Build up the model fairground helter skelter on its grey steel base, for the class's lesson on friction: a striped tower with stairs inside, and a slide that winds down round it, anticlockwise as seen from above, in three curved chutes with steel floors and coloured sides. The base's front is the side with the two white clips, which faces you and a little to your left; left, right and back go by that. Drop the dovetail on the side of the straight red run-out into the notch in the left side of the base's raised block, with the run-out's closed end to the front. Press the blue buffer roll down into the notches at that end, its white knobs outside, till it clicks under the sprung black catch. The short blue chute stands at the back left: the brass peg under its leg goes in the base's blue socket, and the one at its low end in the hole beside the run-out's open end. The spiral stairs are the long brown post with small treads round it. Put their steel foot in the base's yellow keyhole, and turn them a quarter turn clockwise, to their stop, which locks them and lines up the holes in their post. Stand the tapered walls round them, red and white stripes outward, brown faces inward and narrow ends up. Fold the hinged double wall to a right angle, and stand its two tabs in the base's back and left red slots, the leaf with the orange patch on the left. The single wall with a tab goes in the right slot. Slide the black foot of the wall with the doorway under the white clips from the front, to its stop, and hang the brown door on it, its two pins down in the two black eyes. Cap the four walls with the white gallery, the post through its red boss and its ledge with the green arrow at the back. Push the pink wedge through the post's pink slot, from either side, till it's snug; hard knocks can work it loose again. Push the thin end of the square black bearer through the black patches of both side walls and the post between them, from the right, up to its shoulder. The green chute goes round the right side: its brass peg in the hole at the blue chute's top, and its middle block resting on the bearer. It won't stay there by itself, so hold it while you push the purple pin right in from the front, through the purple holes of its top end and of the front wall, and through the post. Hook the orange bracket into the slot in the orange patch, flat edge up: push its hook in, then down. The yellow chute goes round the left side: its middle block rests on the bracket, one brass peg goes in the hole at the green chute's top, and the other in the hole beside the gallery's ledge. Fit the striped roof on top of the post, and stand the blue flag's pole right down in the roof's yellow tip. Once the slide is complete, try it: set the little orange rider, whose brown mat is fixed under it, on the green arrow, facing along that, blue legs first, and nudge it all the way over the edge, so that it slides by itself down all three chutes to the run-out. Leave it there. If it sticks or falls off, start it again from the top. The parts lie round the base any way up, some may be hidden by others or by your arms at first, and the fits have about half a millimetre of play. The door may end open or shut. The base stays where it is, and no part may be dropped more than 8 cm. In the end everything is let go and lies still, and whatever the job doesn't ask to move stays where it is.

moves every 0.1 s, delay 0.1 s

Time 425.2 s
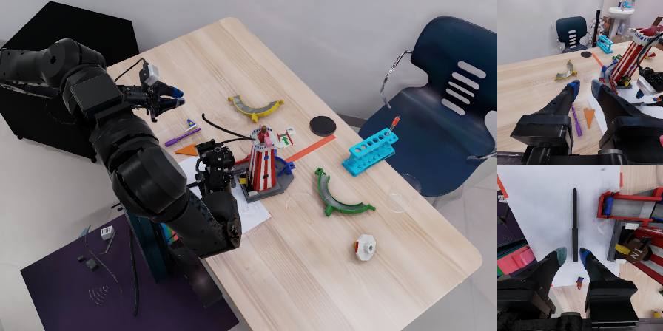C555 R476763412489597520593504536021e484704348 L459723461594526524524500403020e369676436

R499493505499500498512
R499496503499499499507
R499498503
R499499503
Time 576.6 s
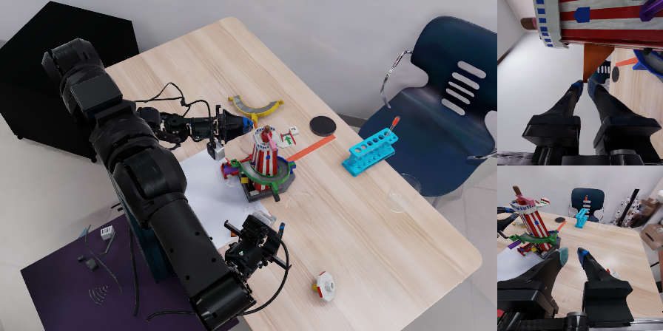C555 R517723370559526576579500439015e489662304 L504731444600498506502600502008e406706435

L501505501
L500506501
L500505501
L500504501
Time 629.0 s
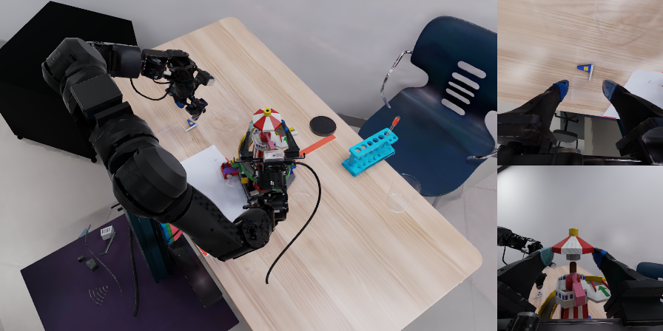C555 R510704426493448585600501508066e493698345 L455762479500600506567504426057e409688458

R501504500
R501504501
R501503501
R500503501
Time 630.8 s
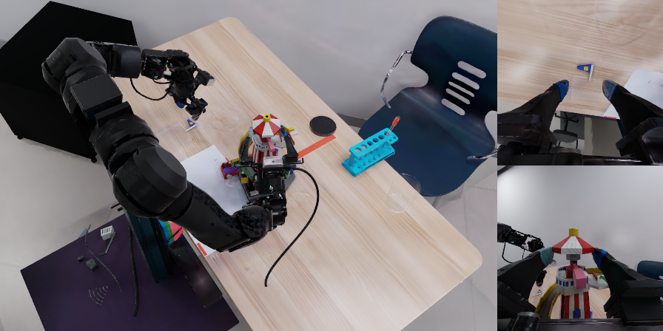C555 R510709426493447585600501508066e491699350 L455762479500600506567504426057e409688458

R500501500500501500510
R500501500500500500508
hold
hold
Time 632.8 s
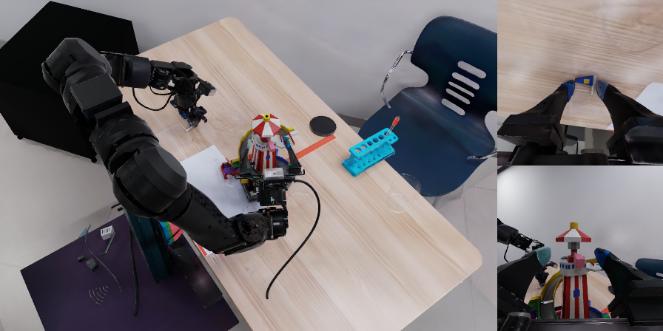C555 R511713420493448585600501508075e490700349 L456773480500600506567505426036e415693455

L499500499500500500466
L500497501
L500493502
L500490502
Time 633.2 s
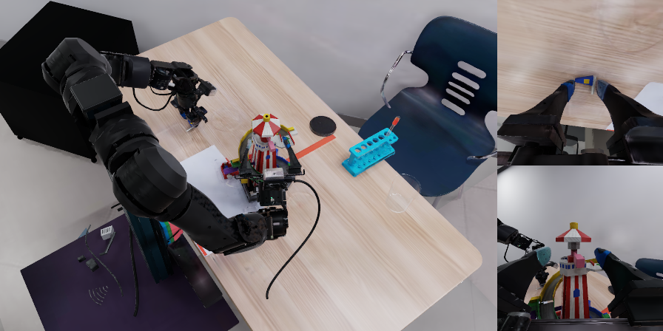C555 R511713420493448585600501508075e490700349 L456772480500600505567504426036e415692455

L499488504
L499485504
L499484503
L500486503
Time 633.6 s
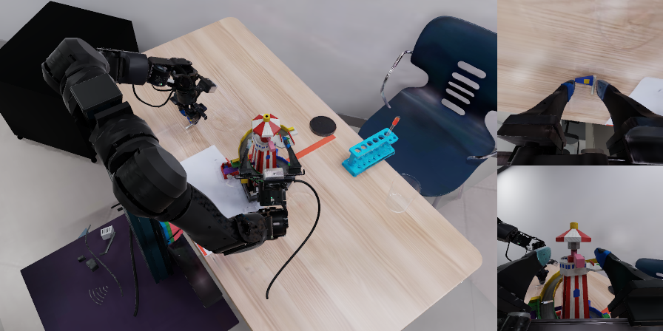C555 R511713420493448585600501508075e490700349 L456768480499600506566505425036e413691456

L499488503
L499490503
L499490503
L499490502
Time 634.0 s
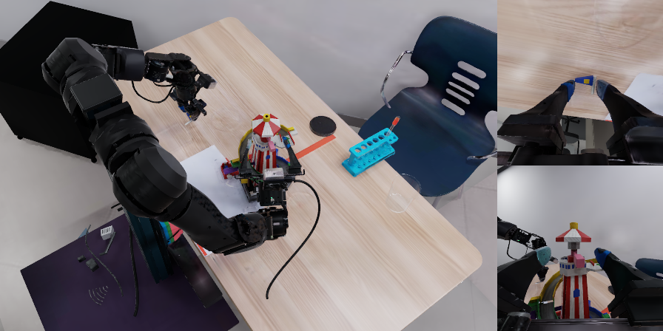C555 R511713420493448585600501508075e490700349 L456765480499600506566505425036e411689458

L500490502
L500492503
L500494503
L499496502
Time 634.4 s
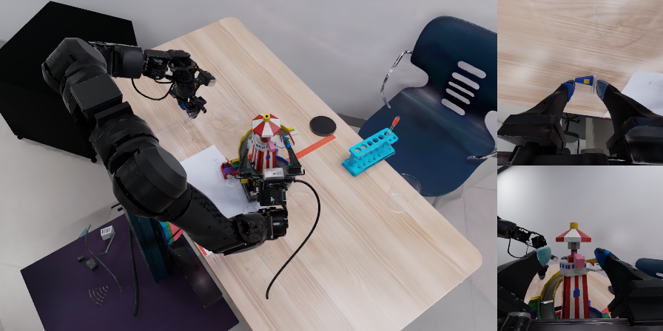C555 R511713420493448585600501508075e490700349 L456762480499600506566505425036e410688458

L499498502
L499499502
L499499501
hold
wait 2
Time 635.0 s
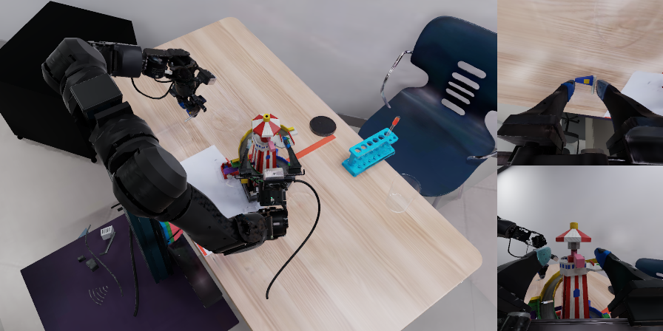C555 R511713420493448585600501508075e490700349 L456761480500600506567505425036e410688459

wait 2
R502502496497500500500 L505493497501501496490
R503505491494500500500 L509487494502503492490
R505507485491500499500 L514479490503506488490
R506507483490500499500 L515475487504507486490
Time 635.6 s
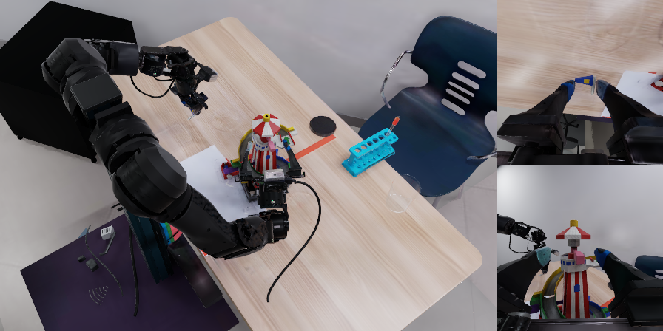C555 R511714419493453588600502509075e490700346 L460757479508599507565500424036e407687459

R504504489494500499500 L509483491503505491490
R503503490494500499500 L507484491503505491490
R504504489491500499500 L512479487504506488490
R505503490493501499500 L510483489503505490490
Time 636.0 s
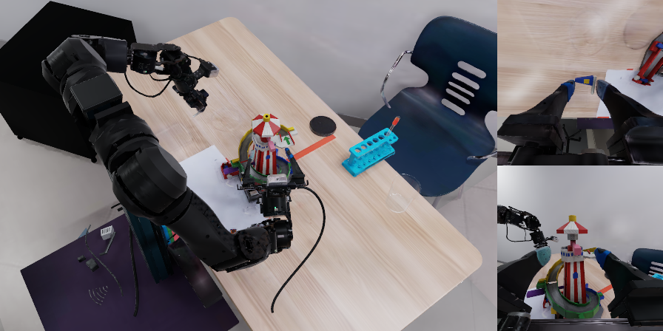C555 R512717414493463592600501509075e491698338 L465748475525596511559494419036e401684459

R504501493493500499500 L509483488503505491490
R502501496491499499500 L512478487504506488490
R503499495493500499500 L511482489503506490490
R504499496494500499500 L509483488503506491490e490501495
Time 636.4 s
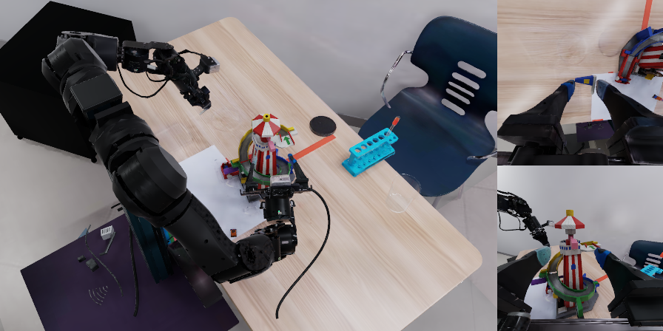C555 R514718411493473596600501508075e492695332 L471740470540591512551489415036e397682459

R503500497491500499500 L513478485504506488490e489502494
R504499496493500499500e508487489 L511484486502505490490
R503498496494500499500e508486490 L509486485502506491490
R501501497490499498500 L513478485504507487490
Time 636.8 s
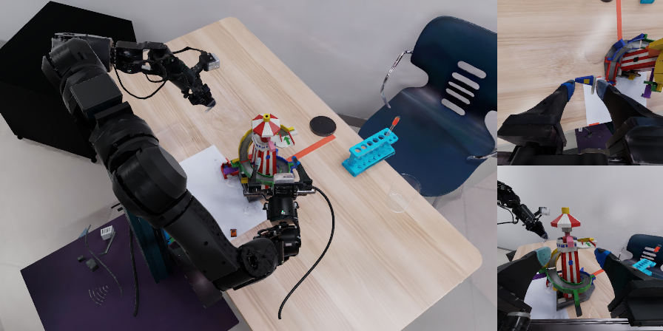C555 R516718410494482598600502507075e494691328 L475732466553584513543486411036e394682458

R503499497493500498500 L511482487503506490490
R503498497494500499500 L510484487503505491490
R503499497492500499500 L514478485504506487490
R503498497494499499500 L511482487503505490490
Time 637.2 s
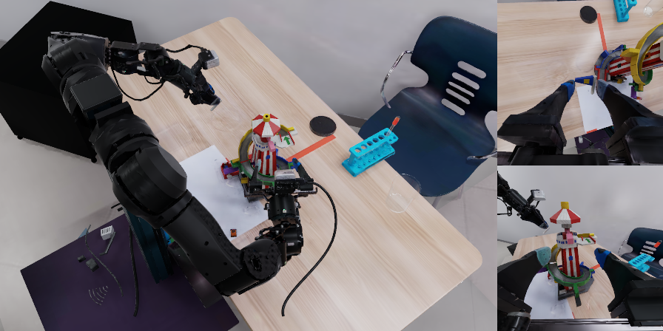C555 R516719409493493600600502507075e495688324 L480724461567574512534484407036e392681458

R502498498496499499500 L510483487503506491490
R502499498495500499500 L515477485504507487490
R502498498497500499500 L512482488503506490490
R502497499499500499460 L511483488502506490490
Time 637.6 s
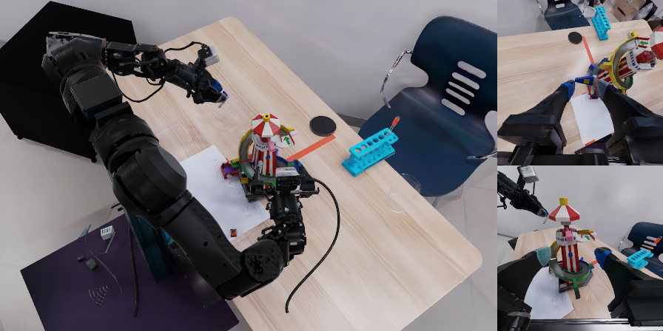C555 R517719408492500600600502508075e496685322 L485716456578562510524484404036e391681457

R501498500500500499460 L516476485503507486490e501509494
R501499500500500499460 L512482488503505489490e501509495
R501499500500500499460 L513483486501505489490
R501499500500500500470 L516478483503507486490
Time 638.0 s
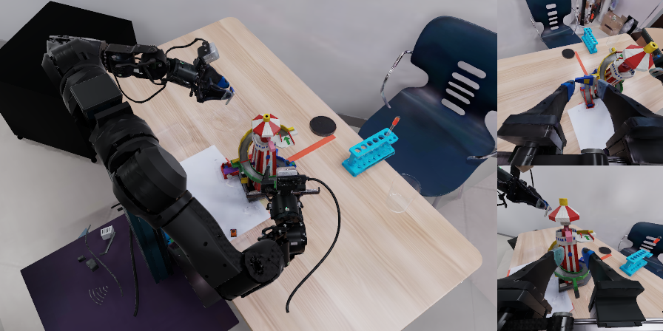C555 R517719408492500600600502508021e496685322 L490709452586550506515486402036e391683456

R501499500500500500488 L520472480503509483490
L521473479503509483490
L522473480504508482490
L523474479503508482490
